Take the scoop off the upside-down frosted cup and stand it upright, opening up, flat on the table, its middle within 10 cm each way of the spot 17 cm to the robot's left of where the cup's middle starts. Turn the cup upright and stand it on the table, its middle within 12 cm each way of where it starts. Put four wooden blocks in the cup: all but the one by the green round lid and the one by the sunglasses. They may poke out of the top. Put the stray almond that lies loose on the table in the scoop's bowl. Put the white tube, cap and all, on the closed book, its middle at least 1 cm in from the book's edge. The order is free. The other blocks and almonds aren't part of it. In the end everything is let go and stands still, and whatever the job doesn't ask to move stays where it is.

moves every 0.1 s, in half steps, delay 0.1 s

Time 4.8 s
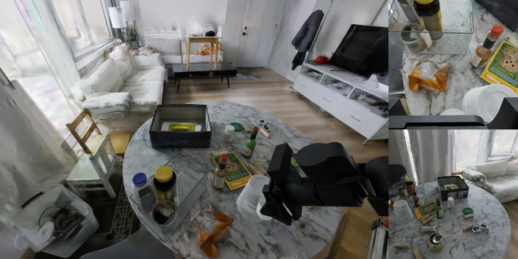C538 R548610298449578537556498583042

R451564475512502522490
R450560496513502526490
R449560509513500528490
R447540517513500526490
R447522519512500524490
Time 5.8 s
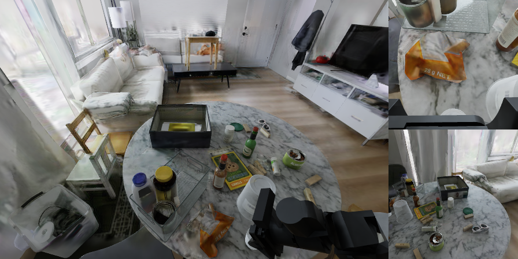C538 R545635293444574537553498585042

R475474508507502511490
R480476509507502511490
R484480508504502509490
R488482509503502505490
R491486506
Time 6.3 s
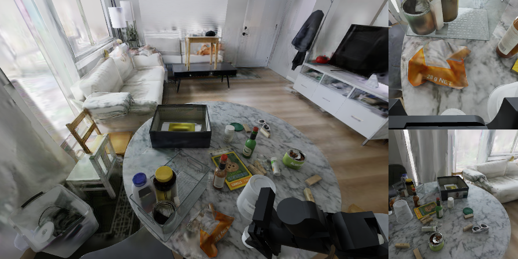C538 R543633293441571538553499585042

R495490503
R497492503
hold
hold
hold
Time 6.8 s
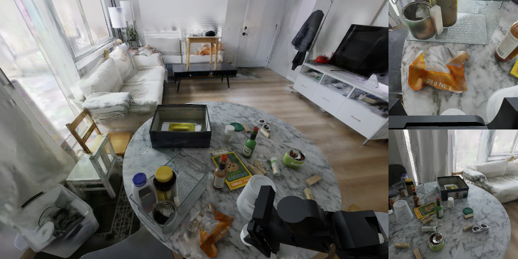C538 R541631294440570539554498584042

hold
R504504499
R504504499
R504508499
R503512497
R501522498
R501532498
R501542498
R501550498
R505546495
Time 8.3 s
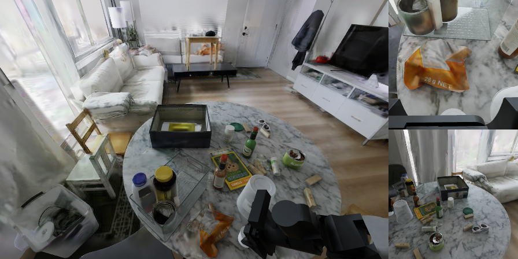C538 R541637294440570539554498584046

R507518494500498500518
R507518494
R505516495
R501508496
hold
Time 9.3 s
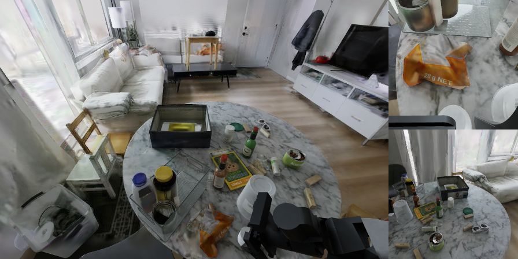C538 R543637293441571539553498585065

R525350485503490512492
R528332487506484517488
R534328487506480517493
R543340489506476515486
R550350496505476513500
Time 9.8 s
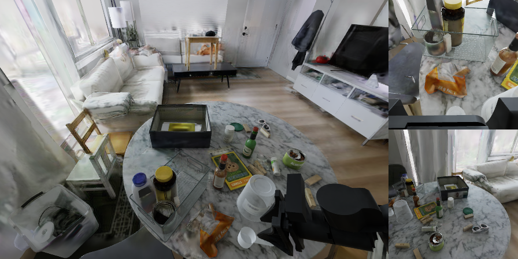C538 R545609291430561537547500588043

R557384515505474511489
R562412526507472511500
R560472549507470511495
R550516562507468513500
R532554560506466515500
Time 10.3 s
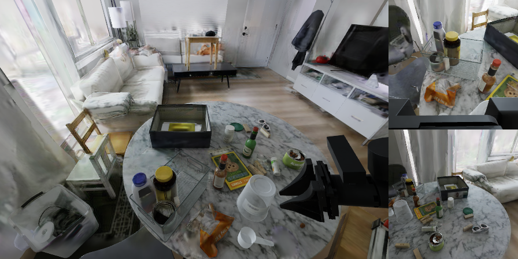C538 R555590300420550532538500593032

R513572552506466517500
R492552535509468518500
R484526527511474520500
R483492515513480519500
R487474507512486516500
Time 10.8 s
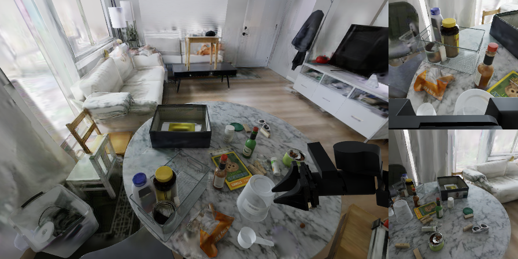C538 R559606309414546521525503597032

R493476506509492510500
R499484502505496505500
R501488504
R503492503
R503492503
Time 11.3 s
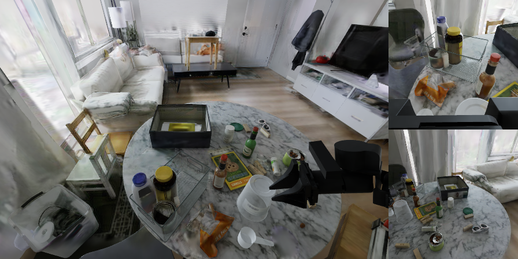C538 R558604310411541519521501598032

R503492503
R502492501
R500492500
R500494500
R500494500
R500494500
R500494500
R500494500
R500494500
R500494500
R500494500
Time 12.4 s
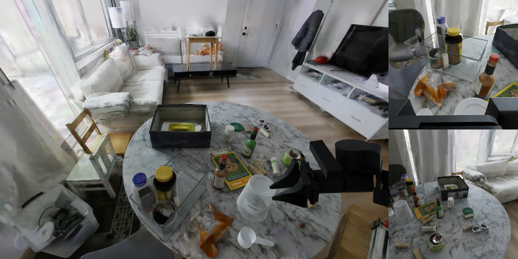C538 R558604310411541519521500598032

hold
hold
hold
hold
hold
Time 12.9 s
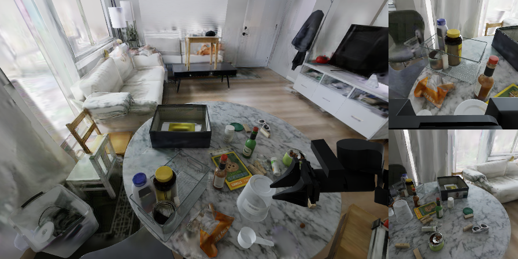C538 R558603310411540519521500598032

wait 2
R496508501500500506500
R491512504501500514500
R485526508503500522494
R481540507505502528494
R483544506504500524500
R482538509503500520500
R485524508504500516500
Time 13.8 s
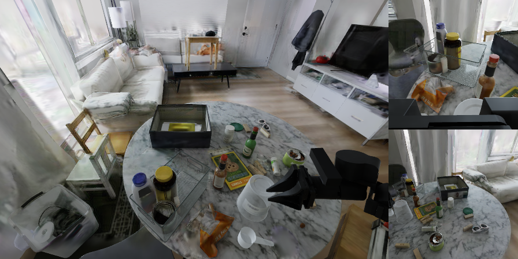C538 R556609311407530521522500598026

R491516506503500512500
R497516503502500508500
R498518500
R500524498
R501528496494498500500
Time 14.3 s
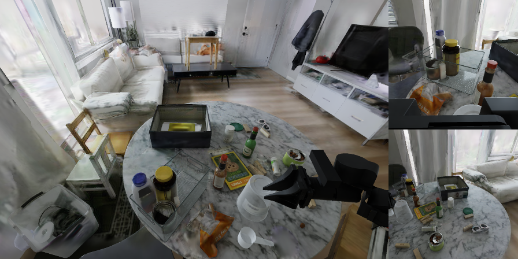C538 R555607312405524522522498597026

R503530495493498498500
R503532495493498498500
R503526495493500498474
R503516497496500499474
R501506498498500499487
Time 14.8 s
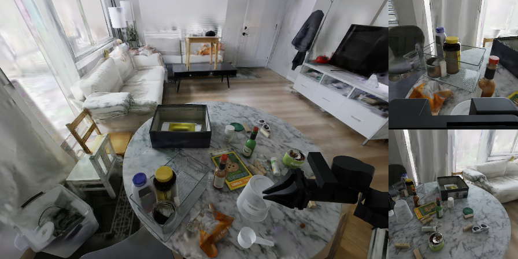C538 R555610312405524521522500598001

R501508498
R501506498
R501506498
R501506498
R501506498
R501502498
R501496498
R501484498
R501472498
R501460498
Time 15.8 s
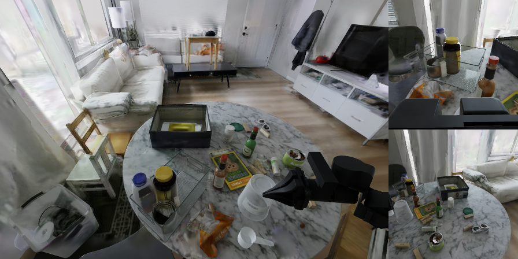C538 R555610312405525521522500598001

R502448500
R499444502
R497440503507500504499
R495442505510500508499
R494444508511500510499
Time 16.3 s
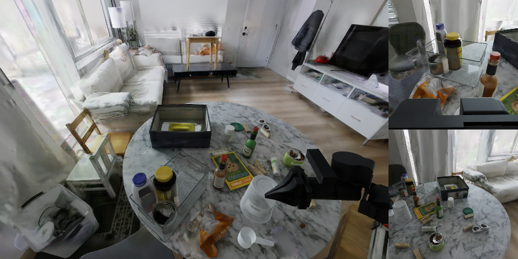C538 R556609311407531519522505597001

R494446510513500509499
R492444510513500511499
R492444510513500511499
R492444508513500511499
R492450508513500509499
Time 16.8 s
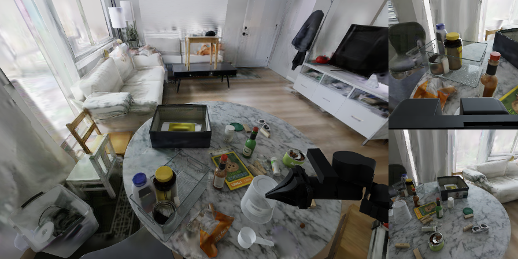C538 R556608311407530520522504597001

R496464507510500508499
R497484505505500503499
hold
hold
hold
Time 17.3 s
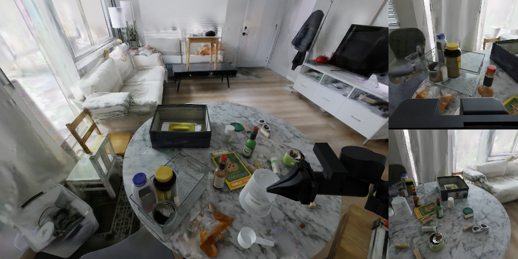C538 R555602312406526521522501598001

R498502500500500494499
R496500501499500488499
R498500500497496472499
R500504500493492456499
R506518490491484438499
R516540480487478425499
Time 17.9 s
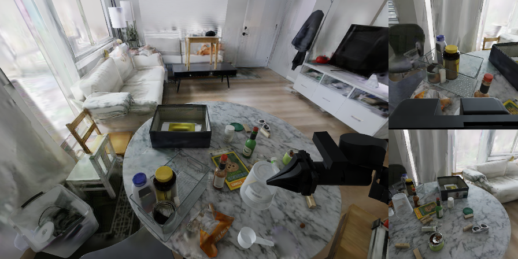C538 R553595314407532520519496598001

R533564467487474415499
R545578458488470410499
R557586449493468407499
R563584445498466408499
R569584446506466410499
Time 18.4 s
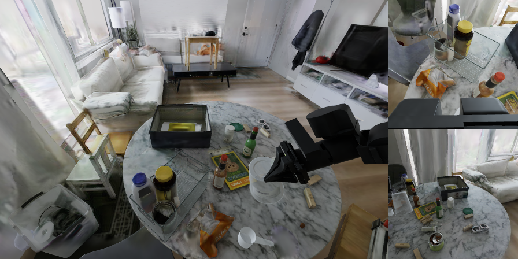C538 R552595312425566506500490600001

R574580449511464413499
R579580453518464415499
R579576462522464416499
R581576468530464420499
R580574474535464425499
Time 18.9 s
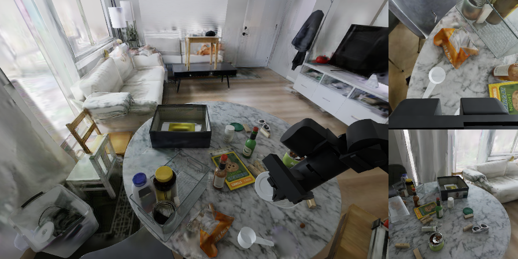C538 R559606303459591502472486595001

R583580479540464430499
R588586482544466429499
R581580492546470437499
R563568503550474446499
R541560515548482459499
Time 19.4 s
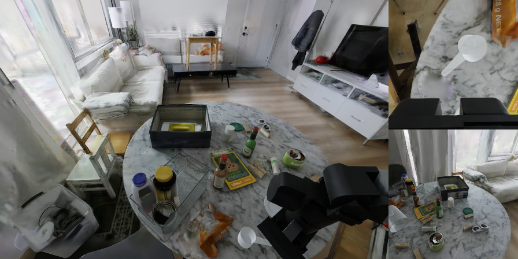C538 R571623295497599515444485582001

R526560520545488464499
R516560523536494470499
R515566519531500474499
R518558514523502478499
R517546510518502483499
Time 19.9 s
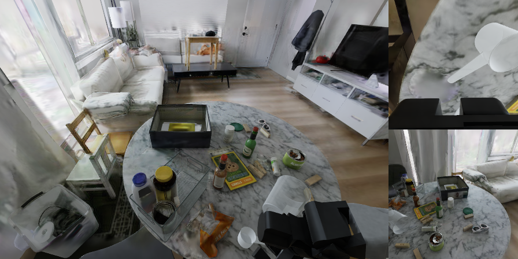C538 R574635297512593536435480573001

R516532508515502486499
R518528506511500487499
R521522501509500487499
R522518499507500486499
R522516499505500486521
